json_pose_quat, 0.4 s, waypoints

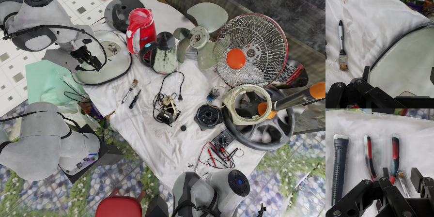R 261 -248 65, -25 -2 -97, -9 100 0, 38. L 294 491 208, 0 0 -100, -35 94 0, 88. Camera 241 -52 875, 21 22 -95, 71 -70 0
{"right": {"position": [0.261, -0.248, 0.065], "rotation": [0.129, 0.043, -0.991, 0.006], "gripper": 0.038}, "left": {"position": [0.294, 0.491, 0.208], "rotation": [0.000, -0.177, 0.984, 0.001], "gripper": 0.088}}

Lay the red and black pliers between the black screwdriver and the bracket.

{"right": {"position": [0.251, -0.248, 0.057], "rotation": [0.145, 0.036, -0.989, 0.005]}, "left": {"position": [0.293, 0.491, 0.207], "rotation": [-0.003, -0.176, 0.984, 0.001]}}
